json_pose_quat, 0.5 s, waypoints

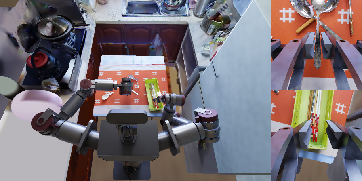R 333 -219 131, 44 -2 -90, 26 -95 15, 27. L 451 35 77, 34 2 -94, 4 -100 -1, 12. Camera -200 -30 1222, 49 0 -87, 1 -100 1
{"right": {"position": [0.333, -0.219, 0.131], "rotation": [0.043, 0.963, 0.144, 0.222], "gripper": 0.027}, "left": {"position": [0.451, 0.035, 0.077], "rotation": [0.006, -0.985, -0.020, -0.173], "gripper": 0.012}}

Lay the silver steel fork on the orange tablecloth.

{"right": {"position": [0.333, -0.219, 0.130], "gripper": 0.028}, "left": {"position": [0.551, 0.180, 0.075], "rotation": [0.000, -0.984, -0.008, -0.179], "gripper": 0.000}}
